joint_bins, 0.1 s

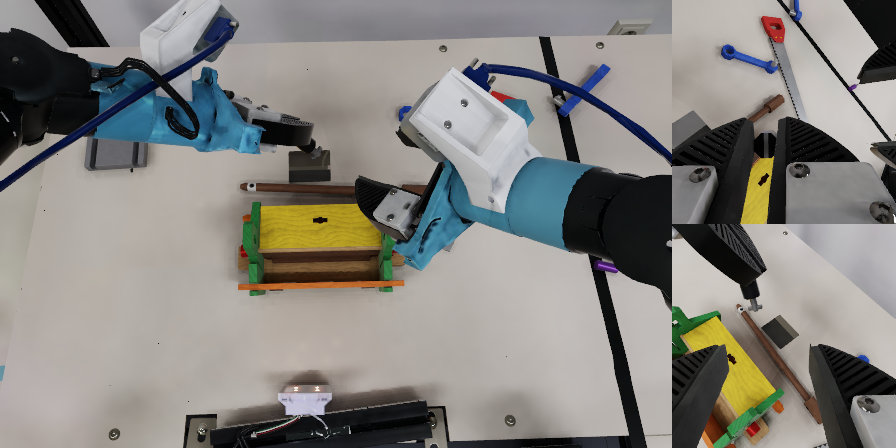R joints 16 70 -53 38 37 -57, 313 -91 214, 53 55 -64, 76 -64 9, 57. L joints -17 99 -76 -58 54 47, 365 1 193, 21 -78 -59, -63 -57 52, 16. Camera 105 -31 619, 34 -1 -94, -3 -100 0

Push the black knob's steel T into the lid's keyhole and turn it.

124 124 130 129 132 129 162 127 128 128 130 128 130 0
